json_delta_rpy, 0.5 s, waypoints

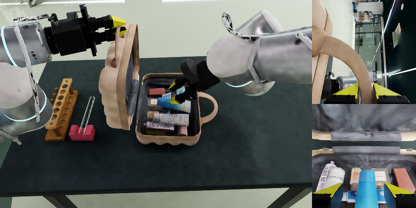R 643 -25 111, 3 73 -68, 100 -4 0, 51. L 649 123 376, 35 -94 -2, -2 -3 100, 14. Camera 99 20 699, 65 2 -76, 0 -100 -3

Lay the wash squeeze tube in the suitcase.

{"right": {"position": {"x": 3.5, "y": -10.7, "z": 14.6}, "rotation": {"roll": 0.3, "pitch": -0.2, "yaw": -0.7}, "grip": 0.62}, "left": {"position": {"x": -0.2, "y": -0.2, "z": -0.2}, "rotation": {"roll": -0.1, "pitch": 0.0, "yaw": 0.0}, "grip": 0.00}}
